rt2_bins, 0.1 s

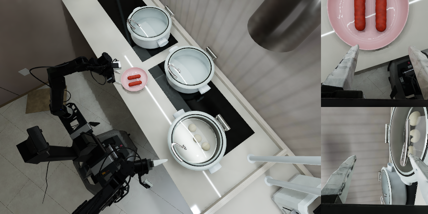R 369 -366 245, 89 -44 -14, -13 5 -99, 80. L 452 205 135, 46 -20 -86, -41 -91 -1, 70. Camera 371 -336 1009, 19 24 -95, 79 -61 0

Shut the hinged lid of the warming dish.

1 128 128 128 128 128 128 50 128 128 128 128 128 128 74
